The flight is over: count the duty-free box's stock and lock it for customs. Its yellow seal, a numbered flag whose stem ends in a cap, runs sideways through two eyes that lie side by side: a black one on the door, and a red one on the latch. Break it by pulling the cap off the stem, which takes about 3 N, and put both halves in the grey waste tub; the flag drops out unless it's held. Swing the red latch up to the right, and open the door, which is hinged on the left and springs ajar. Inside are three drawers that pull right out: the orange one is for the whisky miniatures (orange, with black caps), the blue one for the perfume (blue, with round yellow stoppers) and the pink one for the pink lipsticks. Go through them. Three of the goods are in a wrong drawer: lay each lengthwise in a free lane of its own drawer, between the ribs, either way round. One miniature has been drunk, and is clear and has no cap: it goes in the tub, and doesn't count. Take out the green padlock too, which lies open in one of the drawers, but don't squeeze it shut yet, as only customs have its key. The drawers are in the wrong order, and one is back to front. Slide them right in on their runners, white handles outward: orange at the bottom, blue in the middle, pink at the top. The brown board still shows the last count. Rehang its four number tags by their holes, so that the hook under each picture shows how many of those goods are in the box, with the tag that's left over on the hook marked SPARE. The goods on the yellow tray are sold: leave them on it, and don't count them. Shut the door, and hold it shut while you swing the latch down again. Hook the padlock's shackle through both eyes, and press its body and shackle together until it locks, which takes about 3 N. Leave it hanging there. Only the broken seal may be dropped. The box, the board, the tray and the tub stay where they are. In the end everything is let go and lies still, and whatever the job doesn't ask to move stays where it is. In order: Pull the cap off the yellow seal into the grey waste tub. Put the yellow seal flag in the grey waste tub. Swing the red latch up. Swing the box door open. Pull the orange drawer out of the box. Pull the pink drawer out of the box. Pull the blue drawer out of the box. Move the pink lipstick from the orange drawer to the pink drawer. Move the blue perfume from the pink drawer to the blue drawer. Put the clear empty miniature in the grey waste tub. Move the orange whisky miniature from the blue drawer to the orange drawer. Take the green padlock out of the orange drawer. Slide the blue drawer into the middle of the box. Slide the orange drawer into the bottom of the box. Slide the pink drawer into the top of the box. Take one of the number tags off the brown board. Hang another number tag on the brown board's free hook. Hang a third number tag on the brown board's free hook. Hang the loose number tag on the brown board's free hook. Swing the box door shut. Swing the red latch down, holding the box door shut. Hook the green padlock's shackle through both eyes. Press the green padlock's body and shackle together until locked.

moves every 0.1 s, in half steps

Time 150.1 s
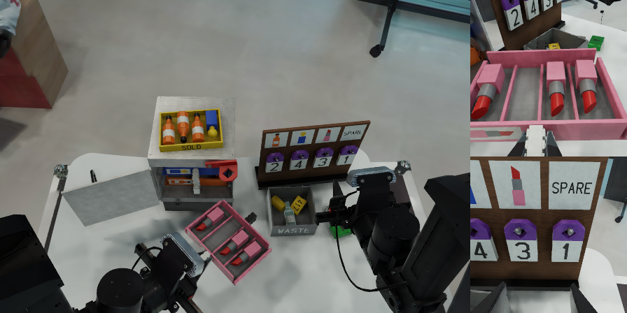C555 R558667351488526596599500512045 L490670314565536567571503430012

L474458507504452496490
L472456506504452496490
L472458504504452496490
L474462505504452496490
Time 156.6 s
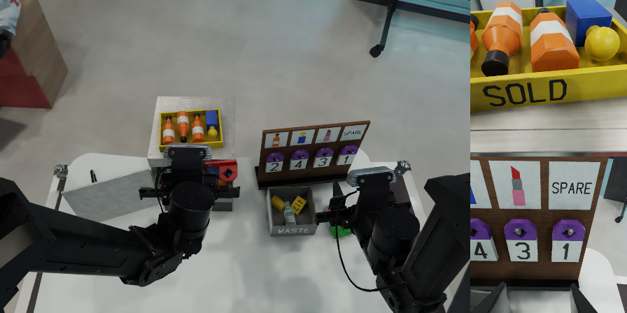C555 R558667351488526596599500512045 L483657355500530595600500500025

hold
hold
R501504510502498502500 L497498482500496500500
R505506520502496502500 L494496464
R514512533 L496498454
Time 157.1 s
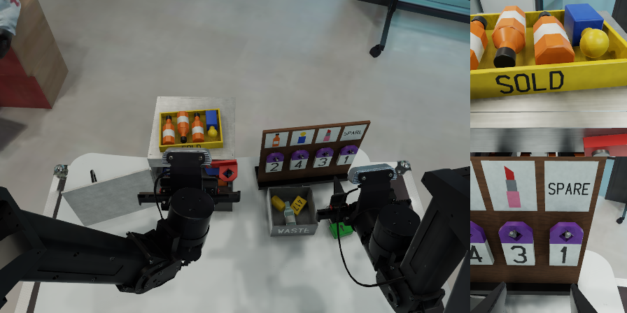C555 R559668354487525596599501513045 L483655351500529596600498500026

R524518541 L498504454498500504500
R524518537498500498500 L498510470
R521514527498502498500 L495512486
R511512513 L494514494496498504500
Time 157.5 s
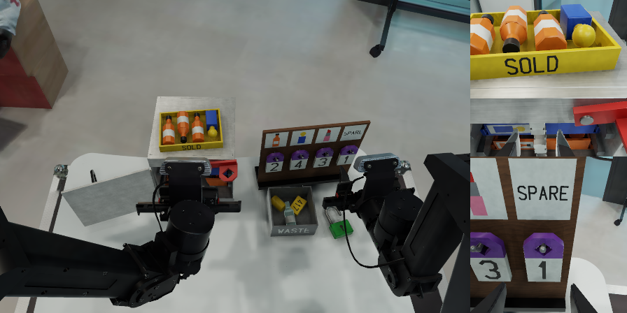C555 R563670361489525596599500512045 L484654347501529596600497499026

R504510502 L494514496496498506500
R500506500 L494514496496498506500
R498506500 L494514496496498506500
R500506498 L498510496
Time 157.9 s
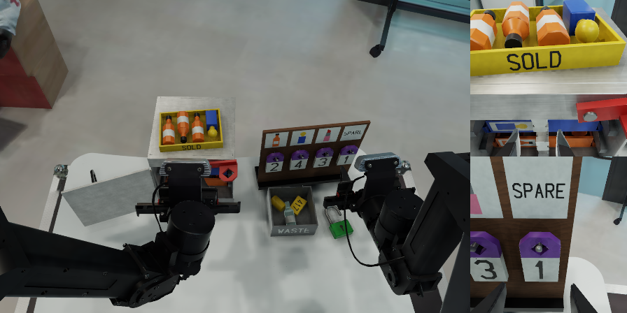C555 R564670361489525596599500512045 L483655346500530596600499500026

R500506498 L498508498
R500504498 L498506498
hold
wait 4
R499506512
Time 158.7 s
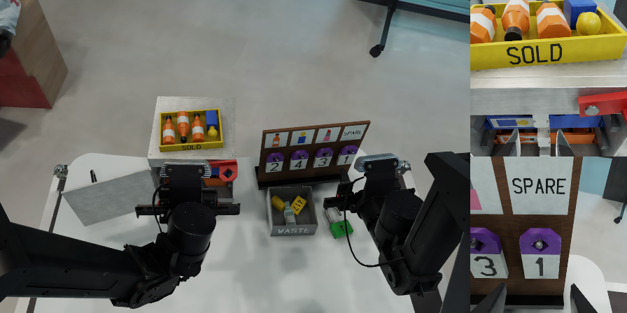C555 R564671361488526596599500512045 L483656346500530595600499500026

R497512524
R496512530
R496510530
R499506526
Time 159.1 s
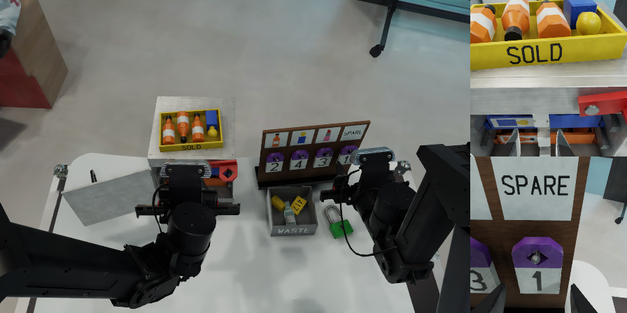C555 R563673366488526596599500512045 L483656346500530595600499500026

R499504522
R497502520
R497502520
R497502512
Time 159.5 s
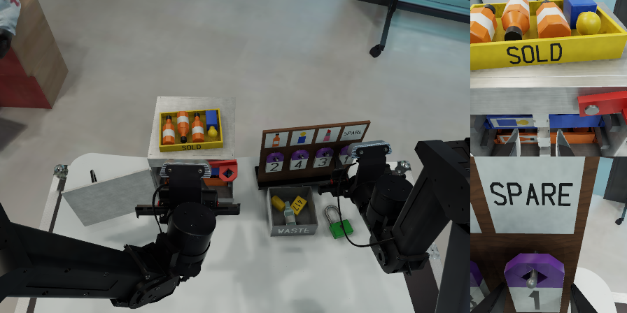C555 R563674370488526596599500512045 L483656346500530595600499500026

R500500504
hold
hold
hold
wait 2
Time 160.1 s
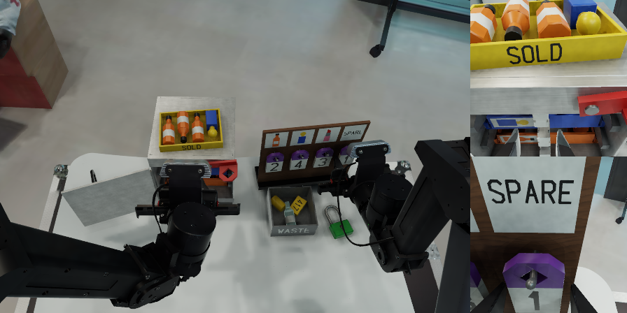C555 R563674370488527596599500512045 L483656346500530595600499500026

R500498500502500500460
R500498502502500500460
R500498502502500500468
R500498500502500500468
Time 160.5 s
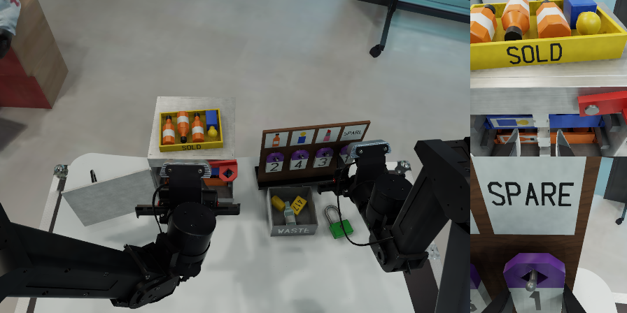C555 R563674371488526596599500512033 L483656346500530595600499500026

R500500500500500500468
R500500498
R500502498496500500490
R500506496490500499490
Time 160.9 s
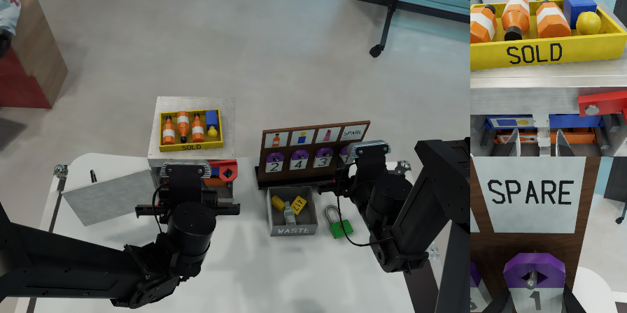C555 R563674370488527596599500512033 L483656346500530595600499500026

R500508494486500499490
R501512490478500499490
R501514486472500496490
R503514484468500496490
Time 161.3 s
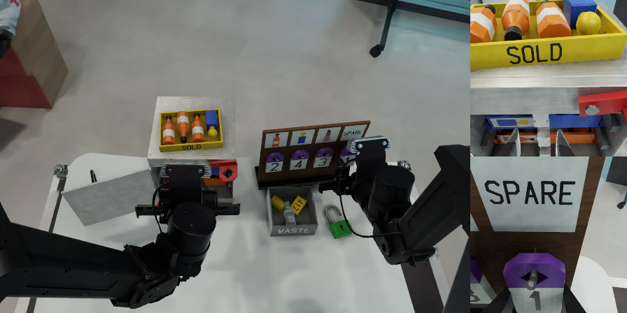C555 R563674369489539592599500512033 L483656346500530595600499500026

R503514482466502496490
R503512482466502496490
R503510482466502496490
R503506484468500496490
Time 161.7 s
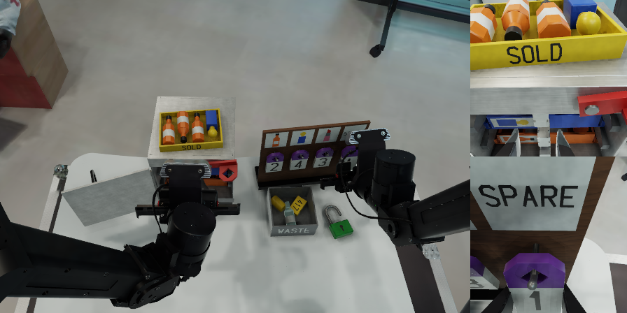C555 R563674367490555583599500512033 L483656346500530595600499500026

R503504486472502498490
R502498492482502499490
R502492498490502499490
R502494500
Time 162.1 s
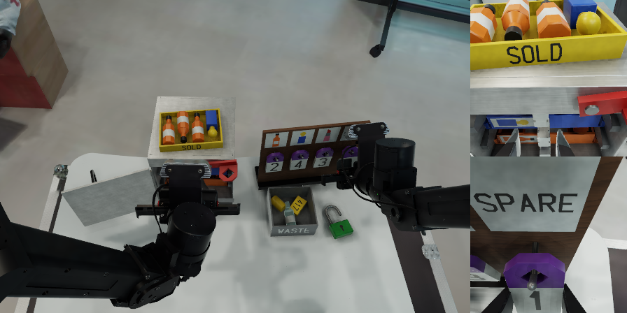C555 R563673366490563577599501512033 L483656346500530595600499500026

R500496500
R502500494496502500490
R503498490492500500490
R503494488
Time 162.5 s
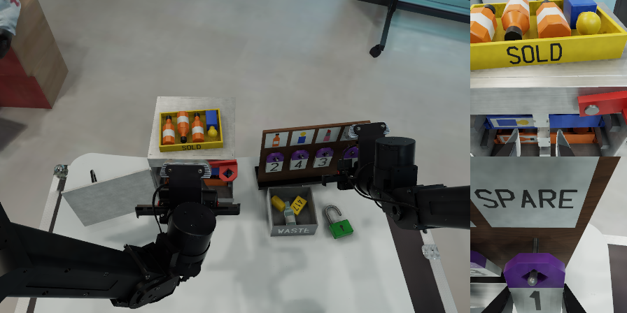C555 R563673365491565575599501512033 L483656346500530595600499500026

R501492490
R501492490
R501494488500500500490
R501494486
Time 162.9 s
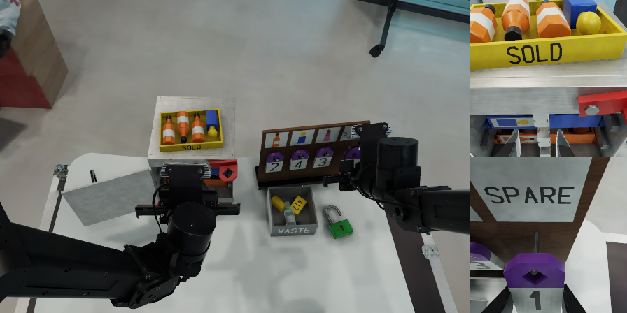C555 R564672363491565575599501512033 L483656346500530595600499500026

R501494488
R501496484
R501498478
R503498476
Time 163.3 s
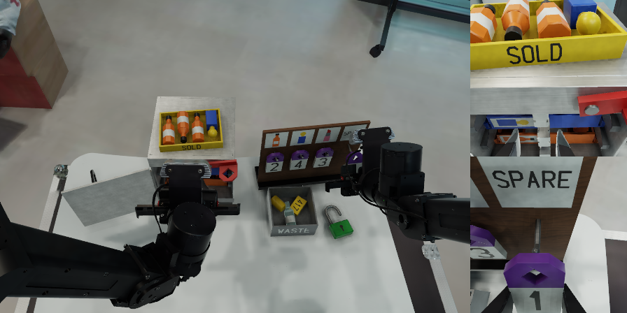C555 R564671361491565576599501512033 L483656346500530595600499500026

R503498478
R503500486
R500500494
hold
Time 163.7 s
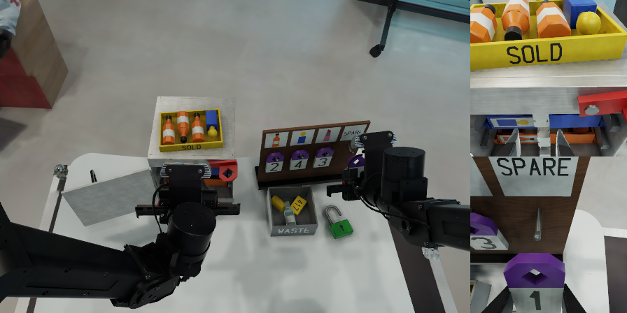C555 R564671358491565576599501512033 L483656346500530595600499500026

hold
R503512484490500497490 L498506496492506504500
R506522468482500495490 L494512492484510505500
R505534450472500490490 L487510485474514507496
R503538438465498488490 L479506481466514508500
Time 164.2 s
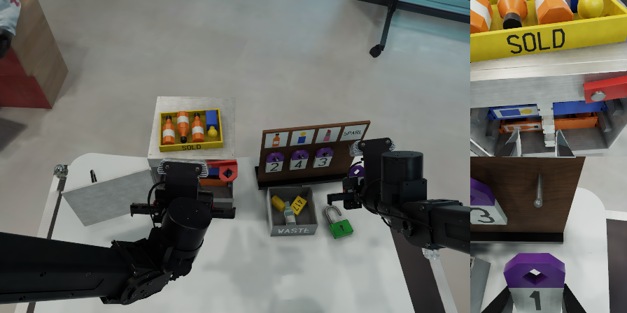C555 R565675352492574567599499512033 L481657344504541591600503494024

R502542428459496488490 L471500476459516510493
R502540426457496488490 L465496476455518510494
R502538426457494488490 L459490476453518509491
R502534426457494488490 L455486476453518509494
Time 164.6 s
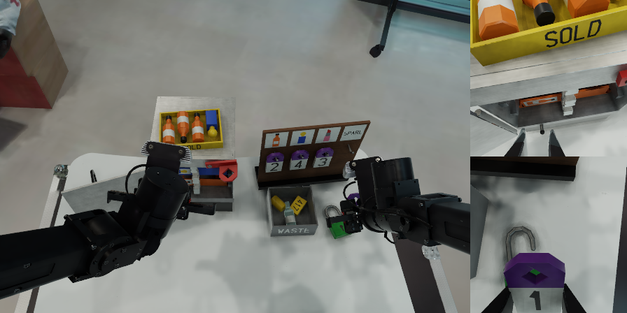C555 R564681339496589546599496517033 L474654341509564576599505485014

R500532426457494488490 L447476479453520511493
R500532426456492490490 L441470483455520512495
R502530424454492490490 L438472491455520512500
R500526426454494492490 L438476497455518510500
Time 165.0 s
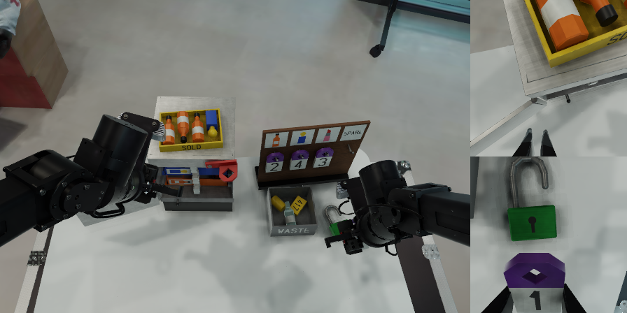C555 R564687326500598521597496522033 L462647341511582556597505474006

R500522424454494492490 L440488503455518510495
R500518422454496492490 L442498505454518508495
R500516424454496494490 L445504509458516506500
R500514424454498494490 L449504511462514504500
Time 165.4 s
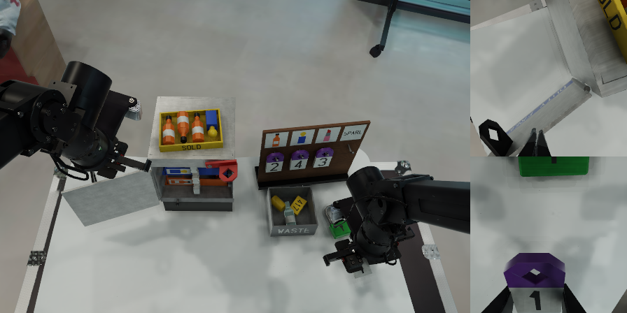C555 R564690315504600495596497527033 L450646345509594532594502467000

R500514434460498494490 L463502514474510503500
R499516440464498496490 L475500515484508503500
R498520462476500497490 L490498505492504500500
R499524476486500497490
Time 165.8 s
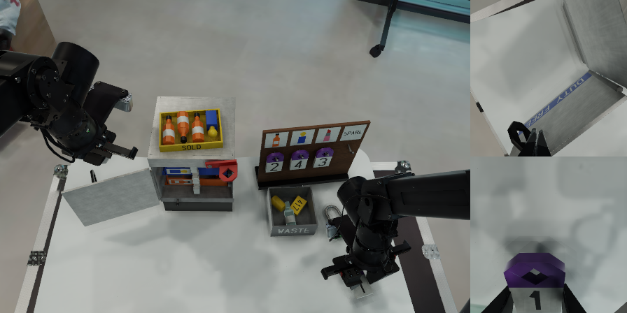C555 R563694307507597478596500528033 L445647348507597523593501464000

R501524486492500498490 L502498494
R503522484492500498490 L504496496
R503512484494500500490 L504496496
R503504486
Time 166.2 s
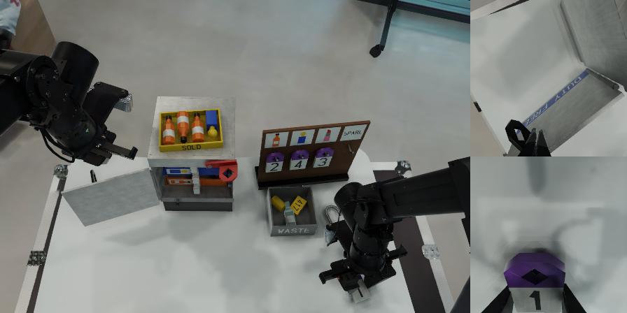C555 R563698306507597477596500528033 L446647348508597522593500464000

R501500488494500500514
R501498490494500500514
R503498488494500498511
R503498486494500498500
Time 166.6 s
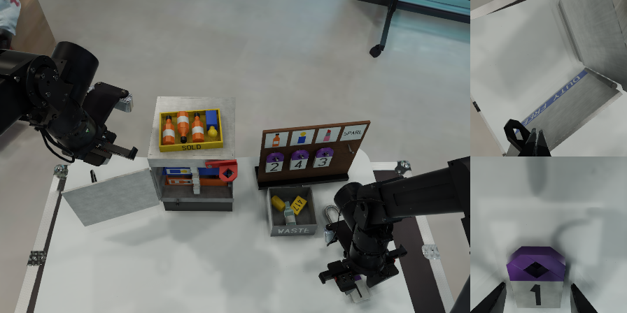C555 R563698306507597477596500528045 L446646348509597522593500464000

R503498488
R500498492
hold
hold
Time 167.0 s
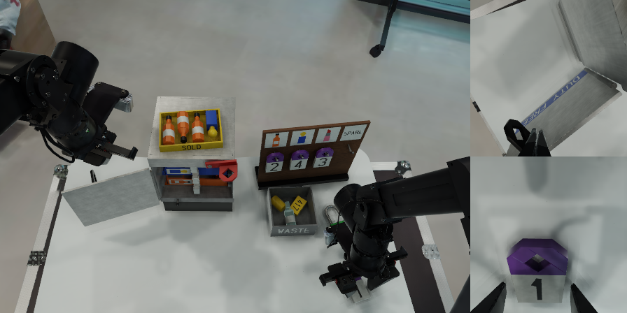C555 R564697305508596475596500529045 L446646348509597522593500464000

hold
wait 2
R502486498
R502470496498502500500
R495466514510502501500
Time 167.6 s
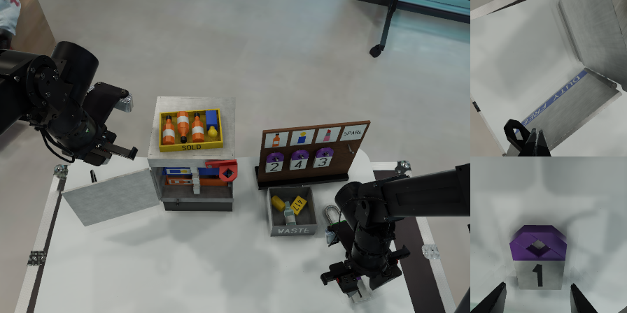C555 R564694305508597475596500528045 L446646348509597522593500464000

R488470531522502503500
R483476547534504506500
R481478555540504506500
R477480561544504506500
